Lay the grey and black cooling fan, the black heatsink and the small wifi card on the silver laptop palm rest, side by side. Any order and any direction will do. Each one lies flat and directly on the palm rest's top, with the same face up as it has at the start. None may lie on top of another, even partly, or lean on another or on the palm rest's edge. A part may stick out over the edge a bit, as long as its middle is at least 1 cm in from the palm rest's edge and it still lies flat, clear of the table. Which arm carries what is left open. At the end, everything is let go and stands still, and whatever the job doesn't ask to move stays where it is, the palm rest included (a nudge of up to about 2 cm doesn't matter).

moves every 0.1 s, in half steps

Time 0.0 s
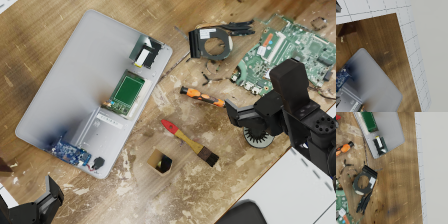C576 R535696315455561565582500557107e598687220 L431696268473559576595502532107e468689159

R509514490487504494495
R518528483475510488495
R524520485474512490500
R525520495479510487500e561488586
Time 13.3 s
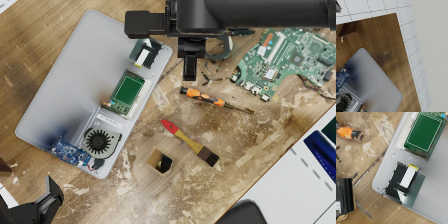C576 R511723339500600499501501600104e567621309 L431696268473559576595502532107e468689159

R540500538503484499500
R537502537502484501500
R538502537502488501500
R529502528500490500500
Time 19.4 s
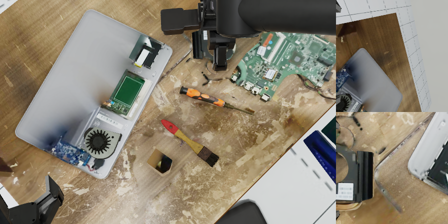C576 R526738349500600500495500600105e575630308 L431696268473559576595502532107e468689159

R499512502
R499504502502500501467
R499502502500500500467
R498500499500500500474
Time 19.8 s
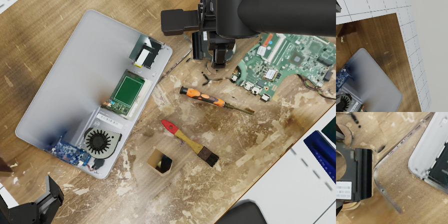C576 R526739349500600500495500600084e574630308 L431696268473559576595502532107e468689159

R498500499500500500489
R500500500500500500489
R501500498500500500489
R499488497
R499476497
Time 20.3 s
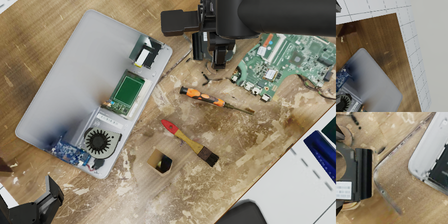C576 R526738348500600500495500600084e575629308 L431696268473559576595502532107e468689159

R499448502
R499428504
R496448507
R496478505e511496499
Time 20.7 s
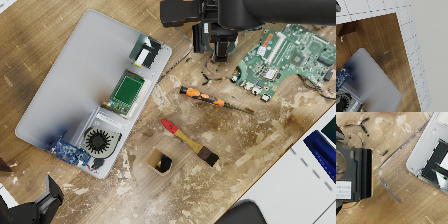C576 R526729349500600500495500600084e578624309 L431696268473559576595502532107e468689159

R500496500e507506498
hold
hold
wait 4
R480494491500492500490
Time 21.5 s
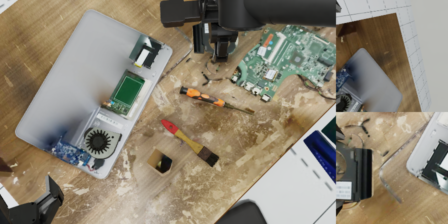C576 R526729349500600500494500600084e577625309 L431696268473559576595502532107e468689159

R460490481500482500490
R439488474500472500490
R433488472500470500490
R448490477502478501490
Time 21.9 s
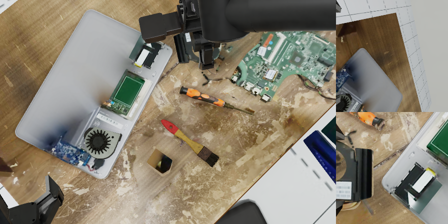C576 R515727343500600499477501597084e572623309 L431696268473559576595502532107e468689159

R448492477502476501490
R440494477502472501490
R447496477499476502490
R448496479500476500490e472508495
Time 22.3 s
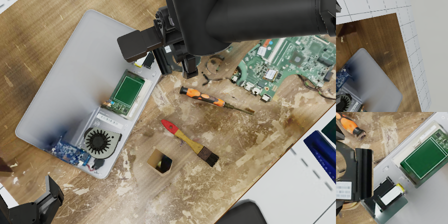C576 R505726338500600500461500592084e565623309 L431696268473559576595502532107e468689159

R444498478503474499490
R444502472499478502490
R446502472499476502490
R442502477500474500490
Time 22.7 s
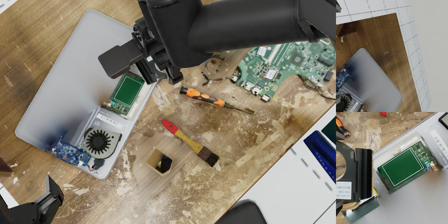C576 R494726333499600500446500584084e559624307 L431696268473559576595502532107e468689159

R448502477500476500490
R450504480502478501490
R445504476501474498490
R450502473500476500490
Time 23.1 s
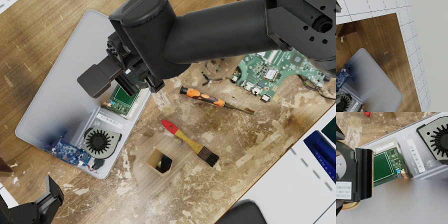C576 R482726328499600499432500573084e550625305 L431696268473559576595502532107e468689159

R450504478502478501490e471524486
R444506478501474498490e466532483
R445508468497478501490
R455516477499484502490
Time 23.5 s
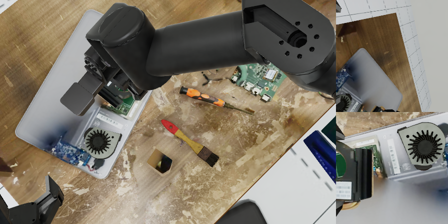C576 R473727323500600499422500562084e544629302 L431696268473559576595502532107e468689159

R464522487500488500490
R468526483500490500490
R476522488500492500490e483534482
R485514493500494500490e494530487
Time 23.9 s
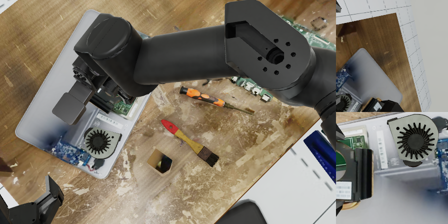C576 R467731321500600500417500556084e539634298 L431696268473559576595502532107e468689159

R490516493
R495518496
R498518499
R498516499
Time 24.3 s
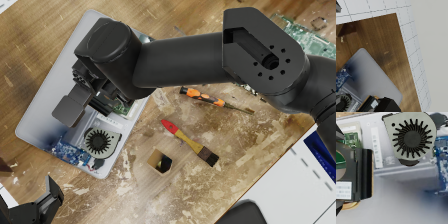C576 R466734320499600499417500556084e538638297 L431696268473559576595502532107e468689159

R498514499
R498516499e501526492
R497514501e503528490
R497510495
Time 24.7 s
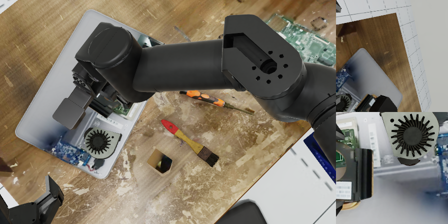C576 R466736320500600500417500555084e538641295 L431696268473559576595502532107e468689159

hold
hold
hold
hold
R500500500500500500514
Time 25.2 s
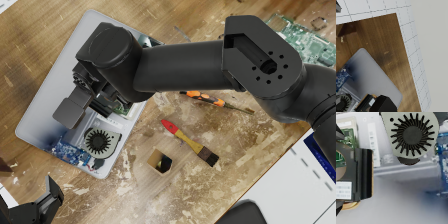C576 R466737320499600499417500555084e538641295 L431696268473559576595502532107e468689159

R500500500500500500512
R500500500500500500510
hold
hold
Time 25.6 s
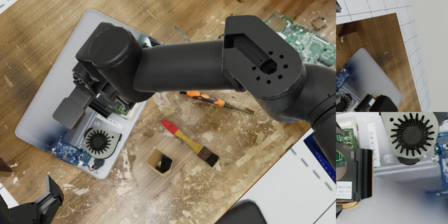C576 R466736320499600499417500555095e539641296 L431696268473559576595502532107e468689159

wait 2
R502476501
R502452501
R527430507
R556424509502496501500
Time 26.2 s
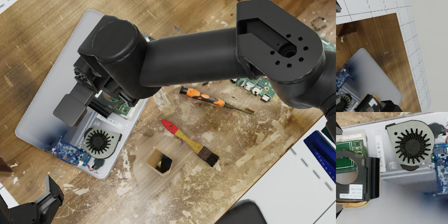C576 R470728320500600499416500555095e544636300 L431696268473559576595502532107e468689159

R573450515502496501460
R572476512502498501460e581490528
R577494510501498498460e579502521
R546498500497500501471
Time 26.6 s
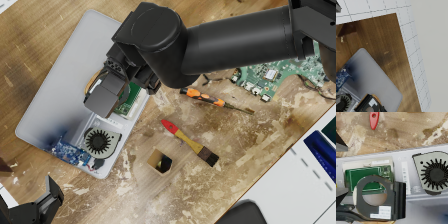C576 R484723323500600500416500554050e560632306 L431696268473559576595502532107e468689159

R544500501499498502483
R558500504500498500492
R576500512
R546498508
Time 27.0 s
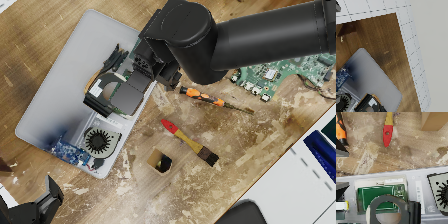C576 R495723324500600500416500554038e571631308 L431696268473559576595502532107e468689159

R544498506500496500500
R557496506
R575498514
R546498506
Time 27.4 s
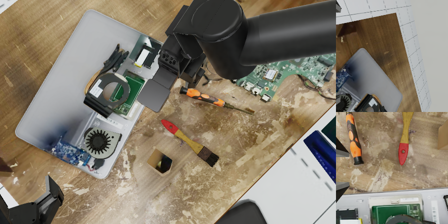C576 R505723326500600500415500552038e580629308 L431696268473559576595502532107e468689159

R546498506
R559498506502496501500
R576500512
R545500504
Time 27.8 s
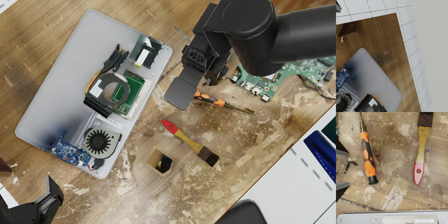C576 R518723327500600500414500551038e591627307 L431696268473559576595502532107e468689159

R544498506
R558498508499496502500
R576500512e568500478
R546498506e543504484
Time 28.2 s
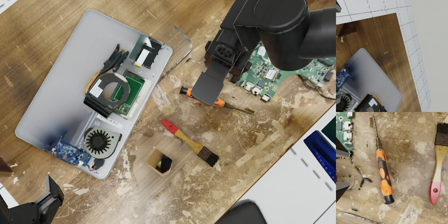C576 R528722329500600501413500550038e600626304 L431696268473559576595502532107e468689159

R544500501
R558500504500496500500
R577500510
R546498506
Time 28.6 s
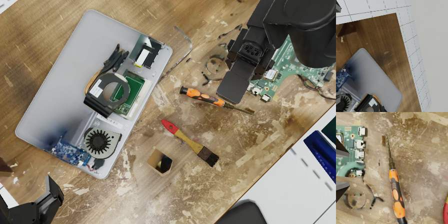C576 R541723330500600500413500549038e610625300 L431696268473559576595502532107e468689159

R544502506
R548504507
R556506507
R544504508
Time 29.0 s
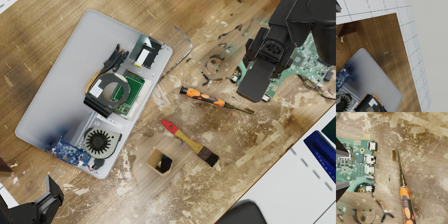C576 R550724331500600500412500548038e616625297 L431696268473559576595502532107e468689159

R530502505
R520510504
R511516504
R512518502
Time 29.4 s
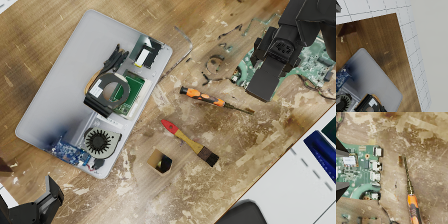C576 R554725332500600501413500549038e617625296 L431696268473559576595502532107e468689159

R511516499
R509514499
R509514499
R509514499
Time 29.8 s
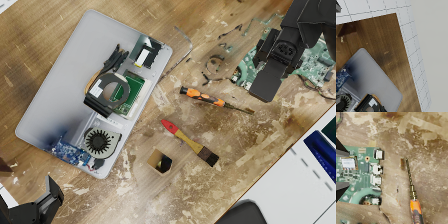C576 R555728332500600500413500549038e618625295 L431696268473559576595502532107e468689159

R508514501
R506510500
R503506499
hold
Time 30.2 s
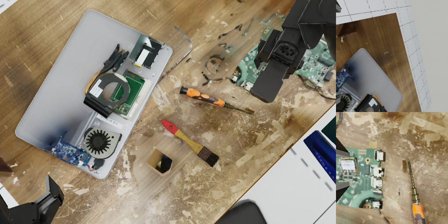C576 R556729333500600500413500549038e618626295 L431696268473559576595502532107e468689159

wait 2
R501506496
R504510495
R506510495
R506510495
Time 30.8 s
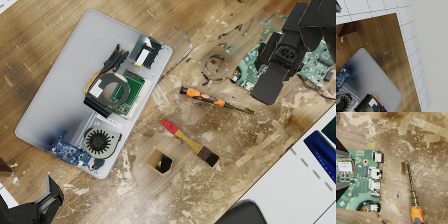C576 R557731332500600500413500549038e618626295 L431696268473559576595502532107e468689159

R506512495
R506510495
R506510495
R505512497
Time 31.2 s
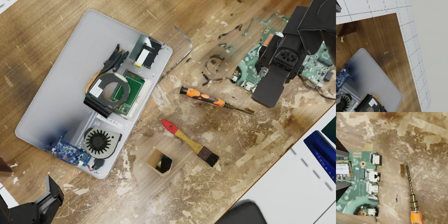C576 R557733331500600500413500548038e618627295 L431696268473559576595502532107e468689159

R505510497
R503508499
R500506500
R502506501
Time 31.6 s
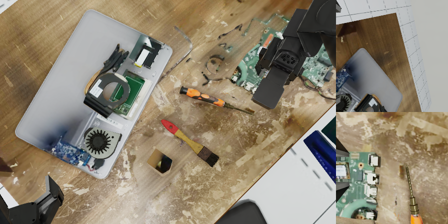C576 R558734331500600500413500549038e617627295 L431696268473559576595502532107e468689159

R501506503
R499506502
R500500500
R500500500
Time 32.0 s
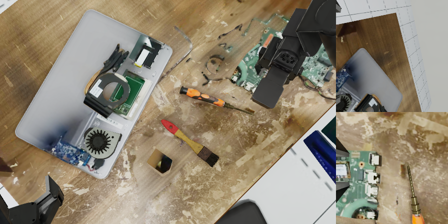C576 R558735331500600500413500549038e617627295 L431696268473559576595502532107e468689159

hold
hold
R500500500500500500477
R500500500500500500477
R501502498500500500483
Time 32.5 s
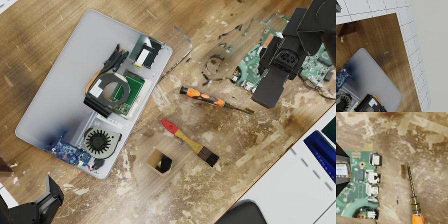C576 R558734331500600500413500549024e617627295 L431696268473559576595502532107e468689159

R501498498500500500492
R501498498500500500492
R500498500500500500492
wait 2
R500490500
R500482500
R497456501
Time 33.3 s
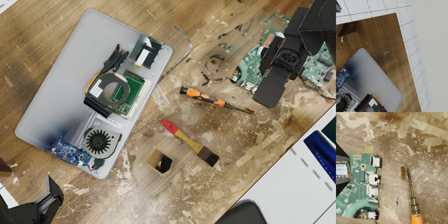C576 R558732330501600500413501549024e618626295 L431696268473559576595502532107e468689159

R497432501
R494450505
R494480505
R496496501
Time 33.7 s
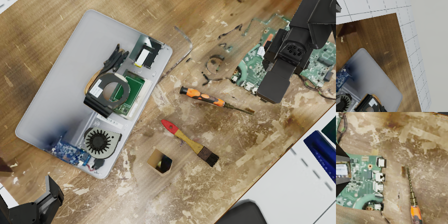C576 R558725331500600500413500549024e620624293 L431696268473559576595502532107e468689159

R497496501
R498498499
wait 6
R477494505500502500490
R455490509500504500490
R433488512502506501490
R429490513500508500490
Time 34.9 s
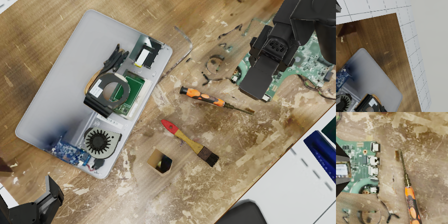C576 R549723332500600500415500552024e615624297 L431696268473559576595502532107e468689159

R431492512500506500490
R431496512500506500490
R430500509500508500490
R427500510500508500490
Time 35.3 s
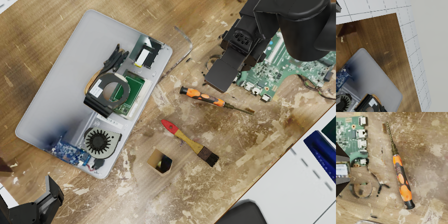C576 R534722335500600500417499556024e604626303 L431696268473559576595502532107e468689159

R429502511500506500490
R427504510500506500490
R428506509500508500490
R428506509498508499490e436526511
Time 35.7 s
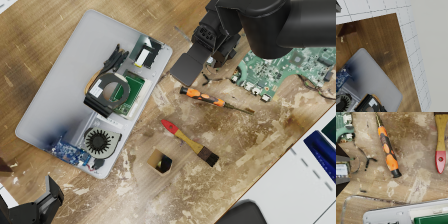C576 R520722337500600500420499561024e591628307 L431696268473559576595502532107e468689159

R427506510498508499490e434528508
R427508510500508500490
R428508509500508500490
R427506510500508500490
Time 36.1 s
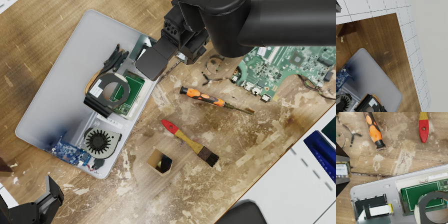C576 R506723339500600500424499565024e578632308 L431696268473559576595502532107e468689159

R429506511500508500490
R437518507500506500490
R450526505
R461528502498504499490
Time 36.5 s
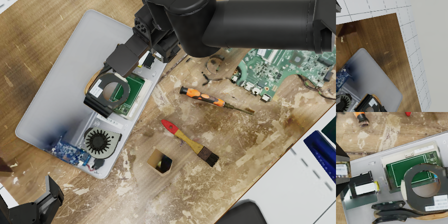C576 R495725341500600501426499567024e566635307 L431696268473559576595502532107e468689159

R469522505
R476518503
R487520500
R494520498
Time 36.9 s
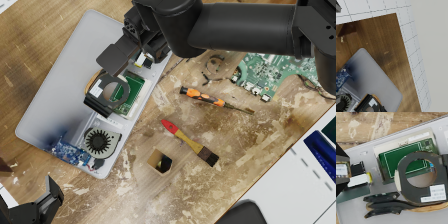C576 R490729342500600500427499568024e559638305 L431696268473559576595502532107e468689159

R499520497
R499518497
R499518497
R499518497
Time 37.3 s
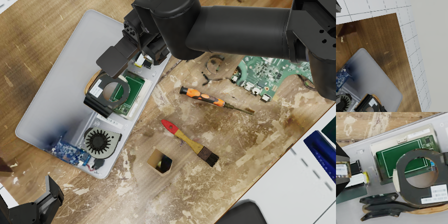C576 R489732342499600500427499568024e558640304 L431696268473559576595502532107e468689159

R501518498
R501512498
R501506498
R501504498
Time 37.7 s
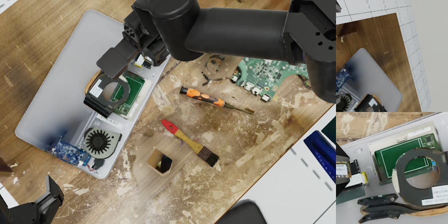C576 R489733341499600500427500568024e557641303 L431696268473559576595502532107e468689159

R501504498
R501504498
R501504498
hold
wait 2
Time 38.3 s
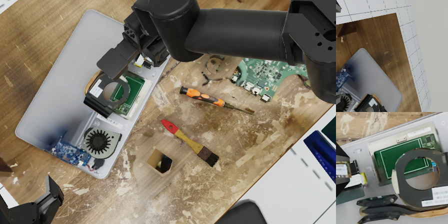C576 R489734341500600500427500568024e557641303 L431696268473559576595502532107e468689159

R500500500500502500514
R500500500500502500510
R500500500500500500507
hold
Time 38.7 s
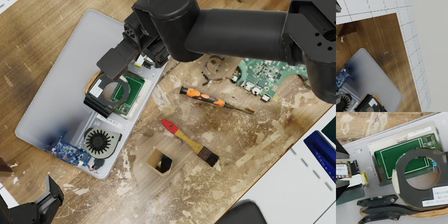C576 R489734341500600500427500569033e557640303 L431696268473559576595502532107e468689159

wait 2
R500478500
R500458500
R512428502
R524412497
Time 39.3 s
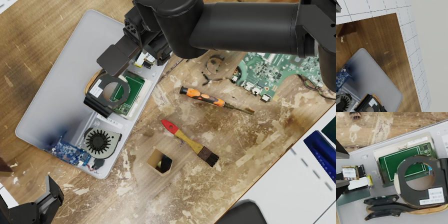C576 R492725341500600500427501568033e562636306 L431696268473559576595502532107e468689159

R547412492
R561420486
R568436484
R562448484
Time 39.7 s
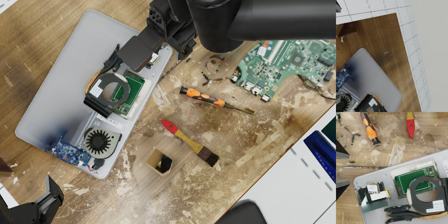C576 R502712338500600500427500569033e576628309 L431696268473559576595502532107e468689159

R537472491
R511488497
R501496498
hold
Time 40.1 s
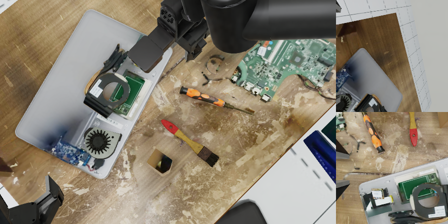C576 R506709337500600500427500568033e582626308 L431696268473559576595502532107e468689159

hold
hold
hold
hold
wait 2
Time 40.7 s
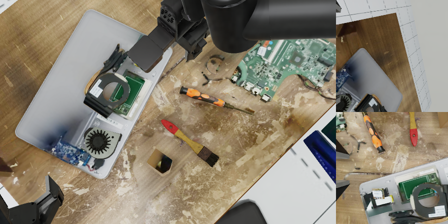C576 R506709337500600500427500568033e582626309 L431696268473559576595502532107e468689159

hold
hold
hold
hold
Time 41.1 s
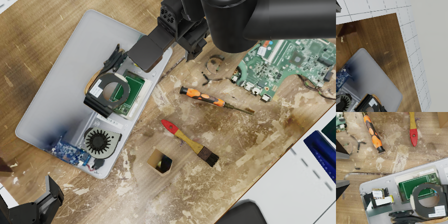C576 R506709337500600500427500568033e582626309 L431696268473559576595502532107e468689159

hold
hold
hold
hold
